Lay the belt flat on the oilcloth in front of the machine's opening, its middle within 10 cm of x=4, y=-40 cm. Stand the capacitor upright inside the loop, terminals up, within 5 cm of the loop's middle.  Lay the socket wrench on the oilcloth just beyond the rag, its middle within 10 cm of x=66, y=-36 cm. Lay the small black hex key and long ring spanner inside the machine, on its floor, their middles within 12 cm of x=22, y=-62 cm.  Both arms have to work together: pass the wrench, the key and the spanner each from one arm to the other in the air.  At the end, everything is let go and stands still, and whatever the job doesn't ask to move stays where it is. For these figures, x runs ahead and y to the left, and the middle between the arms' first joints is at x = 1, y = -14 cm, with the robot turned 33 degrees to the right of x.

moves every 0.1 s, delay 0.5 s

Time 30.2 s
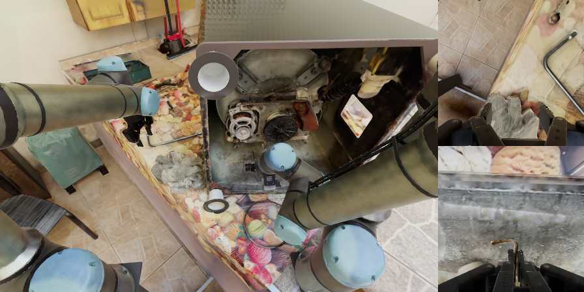C545 R539671385498585553400500496005 L419645407507600500538498592065

L449514558501516502510
L450514557501516502506
L457515549500513501507
L463515542500511501500
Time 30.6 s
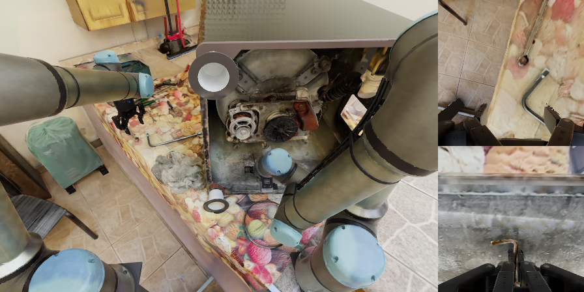C545 R539674385498585553400500496005 L401649429503600499555499583076

L477518525500507501500
L486520514500504501500
L494515504
L496507502
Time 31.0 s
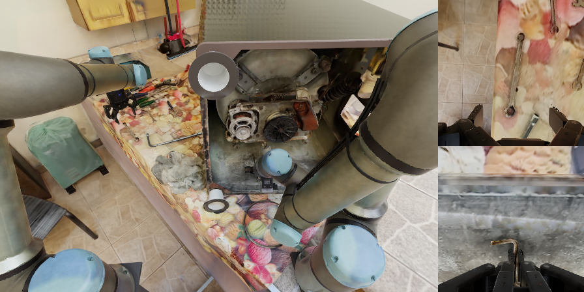C545 R539674385498585553400500496005 L383654450501600500571500571086

L498501500
hold
hold
hold
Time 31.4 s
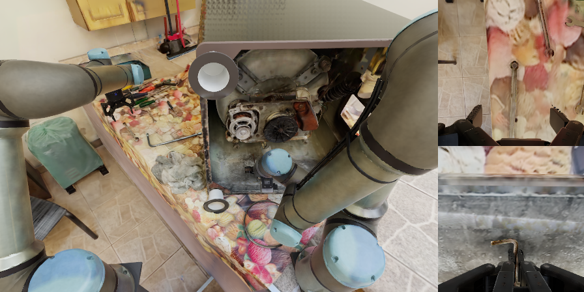C545 R539674385498585553400500496005 L377660457500600500575500566087

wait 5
R500500500500500500521
R500500500500500500521
R500500500500500500521
R500500500500500500510
R500489499
R501477497500501499500
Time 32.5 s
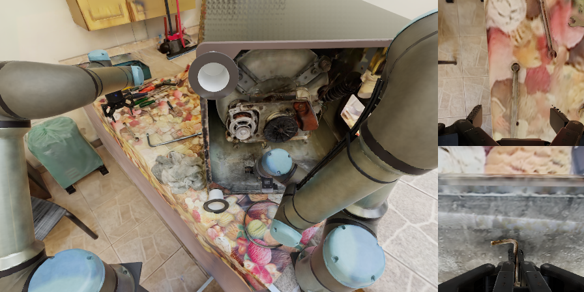C545 R539674385498585553400500496005 L377660457500600500575500566087

R506469504507502488517
R512470511514504478517
R516472515518503471540
R516472514517502472532
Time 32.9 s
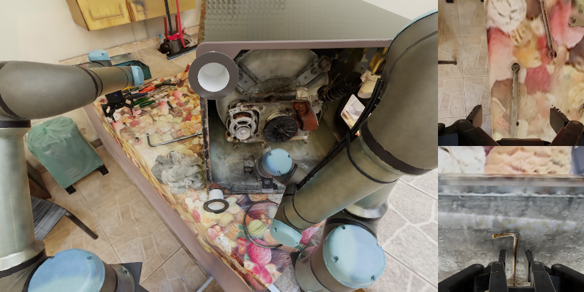C545 R539674385498585553400500496026 L377660457500600500575500566087

R512479510513500477540
R509484507510499483532
R504492503504499491519
R501496502502500496506
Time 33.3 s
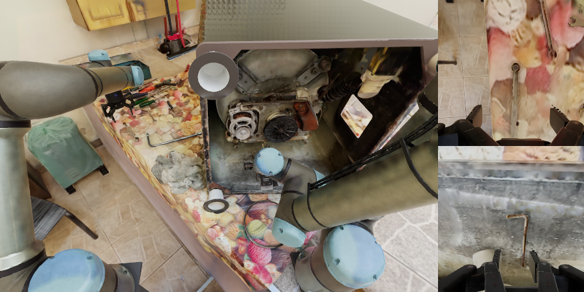C545 R544663388519575564403523502043 L377660457500600500575500566087

R498499501
hold
hold
hold
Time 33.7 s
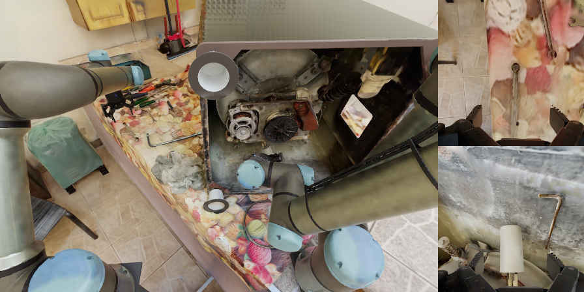C545 R548657391535559573411545506088 L377660457500600500575500566087

R503506508500500500489
R507512517500500500489
R513520526500500500477
R515522528500500500487
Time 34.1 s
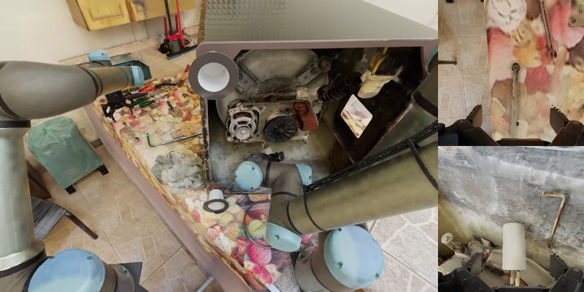C545 R548657391536559573411546507088 L377660457500600500575500566087

R514520524500500500484
R512516519499500499495
R507510513
R506508510
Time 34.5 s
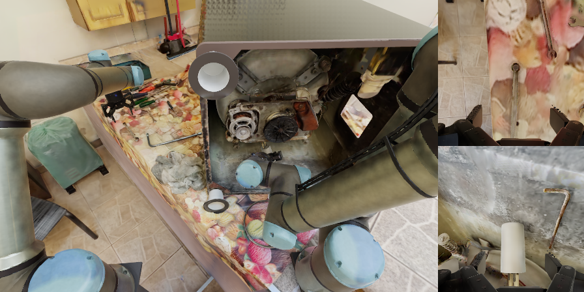C545 R549660396535559573411545507077 L377660457500600500575500566087

R502504505500500501460
R502502502500500501460
R500500500500500500460
R501501500500500500460
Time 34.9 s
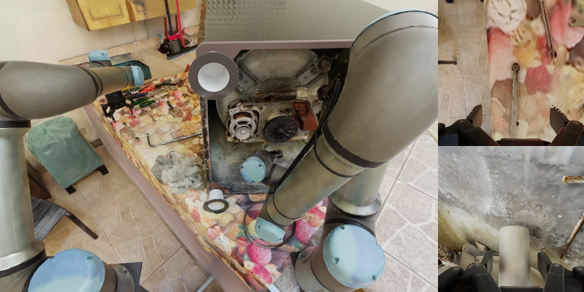C545 R554667404535559573411546506061 L377660457500600500575500566087

R501501500500500500460
R501501500500500500460
R501501500500500500460
R501501502
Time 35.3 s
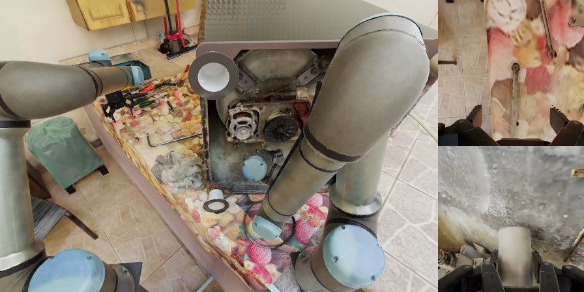C545 R554667405535559573411545506043 L377660457500600500575500566087

R500500500
R500500500
R500499497
hold
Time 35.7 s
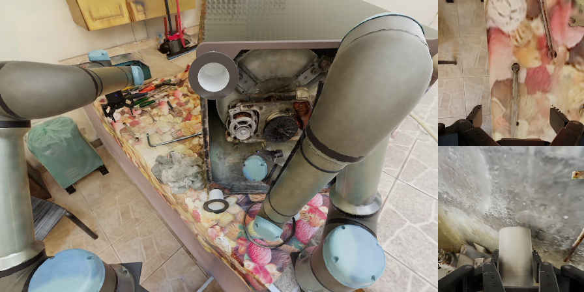C545 R554667405535559573411545506043 L377660457500600500575500566087

hold
hold
hold
R500499496 L500510502500501500467
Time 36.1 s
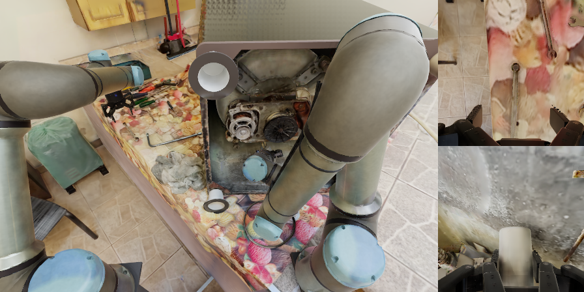C545 R554667405535559573411545506043 L377660457500600500575500566087

R500498493 L499521503500502500467
R500497489 L499530503500502500460
R500496487500501500490 L499532502500501500460
R499495481500504500490 L500527501500500500474
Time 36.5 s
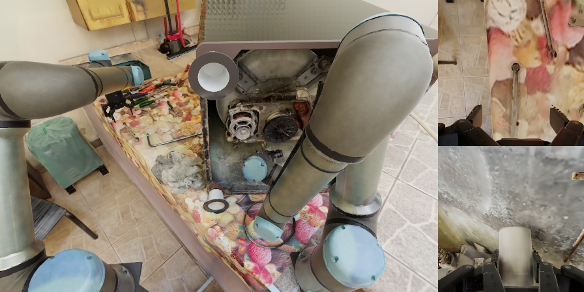C545 R554667405535559573411545506043 L377660457500600500575500566087

R497493476500506500490 L500522500500500500482
R495492470500508500490 L500511500
R494491468500509501490 L500505500
R493490463500511502490
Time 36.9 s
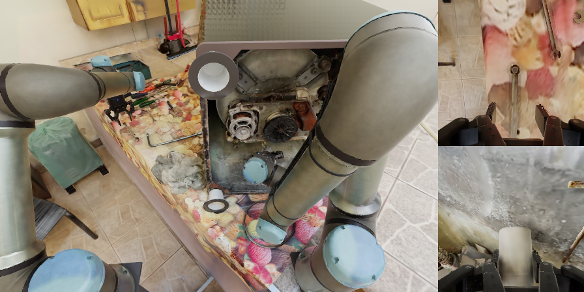C545 R554666401535559573411545506043 L376669458500600500576500564047

R493489460501513503490
R491488451506517506490
R490488446510520509490
R489490438515522510490
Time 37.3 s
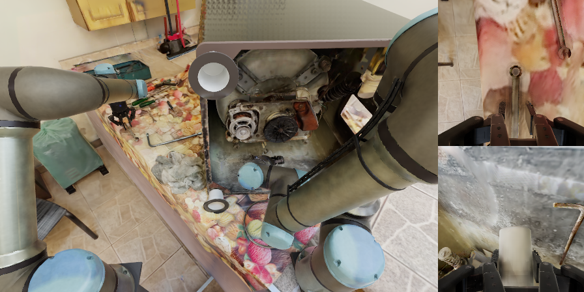C545 R553664391542559569412546514043 L376675458500600500576500564029

R490493435517523509490
R491497428521524508490
R492499425523524507490
R495503432522521504490
